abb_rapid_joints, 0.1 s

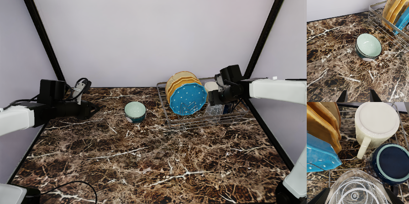R joints 18 100 70 -20 10 7, 452 -297 140, 66 0 -75, 8 -99 6, 72. L joints -12 73 44 -8 22 2, 348 256 185, 64 -53 -55, -52 -83 19, 31. Camera -179 20 667, 76 -1 -65, -1 -100 0
T_ROB_R: MoveAbsJ [17.6,99.7,70.0,-20.2,10.3,6.6], vmax, fine, tool0;
T_ROB_R: g_MoveTo 71.8;
T_ROB_L: MoveAbsJ [-12.4,72.5,44.4,-7.6,22.0,2.3], vmax, fine, tool0;
T_ROB_L: g_MoveTo 31.0;

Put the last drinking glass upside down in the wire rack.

T_ROB_R: MoveAbsJ [17.8,100.0,69.9,-20.3,10.2,6.9], vmax, fine, tool0;
T_ROB_R: g_MoveTo 30.8;
T_ROB_L: g_MoveTo 32.2;
